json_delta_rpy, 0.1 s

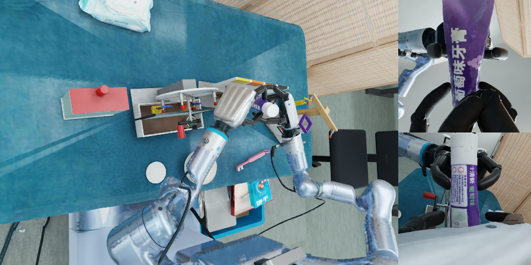R 450 -68 260, 9 98 -16, 93 -2 36, 55, tips -11 90 124, -25 134 144, -25 80 84, -39 82 69, -57 80 61. L 436 -45 295, -13 -96 25, 93 -4 36, 33, tips 27 92 117, 56 118 140, 46 80 85, 53 84 62, 67 80 48. Camera 347 493 797, 4 -56 -83, -4 -83 55

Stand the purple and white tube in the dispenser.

{"right": {"rotation": {"roll": -0.3, "pitch": 0.1, "yaw": 0.3}, "grip": 0.17, "thumb": {"thumb_x": 1.7, "thumb_y": 4.0, "thumb_z": -5.1}, "index": {"index_x": 0.1, "index_y": -7.6, "index_z": -1.4}}, "left": {"grip": 0.00}}
